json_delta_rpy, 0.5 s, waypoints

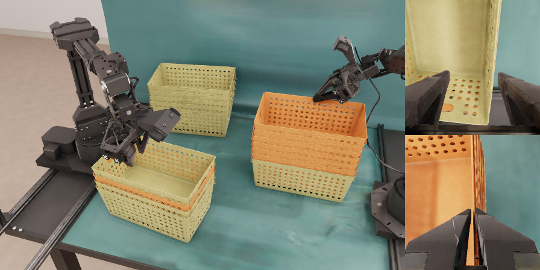R 168 -181 246, -8 79 -61, 99 0 -13, 2. L -210 201 252, 11 0 -99, -99 12 -11, 42. Camera -789 -166 807, 75 26 -60, 30 -95 -4

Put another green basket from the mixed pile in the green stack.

{"right": {"position": {"x": 0.1, "y": -0.2, "z": 0.1}, "grip": 0.00}, "left": {"position": {"x": -11.4, "y": 0.2, "z": 3.6}, "rotation": {"roll": -0.5, "pitch": 0.5, "yaw": -0.3}}}
